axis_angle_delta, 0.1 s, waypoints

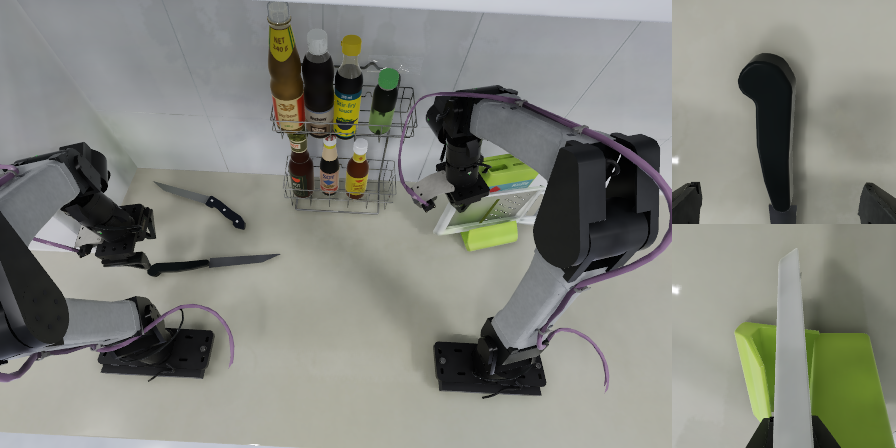R 299 -270 125, -7 -28 -96, 96 24 -14, 10. L 174 364 89, 1 -11 -99, 99 13 0, 61. Camera -110 -12 716, 51 0 -86, 4 -100 3

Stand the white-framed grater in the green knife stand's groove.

right position: -0.4 0.0 -1.3; rotation: -0.20 0.98 0.02 1.0; gripper: 0.0
left position: -0.1 0.0 0.0; rotation: 0.51 -0.14 -0.85 0.4; gripper: 6.1
